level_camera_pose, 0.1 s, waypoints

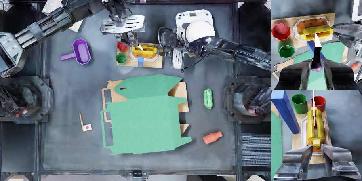R 88 784 198, -70 70 10, 13 0 99, 14. L -13 692 198, 35 89 -30, 92 -39 -6, 13. Camera 852, -1 100 4, 100 1 0
R522696300430570510513500599014 L497673300535589470592461494013

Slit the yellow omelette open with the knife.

R522696300430570509513500599005 L492672301535589471592462495000
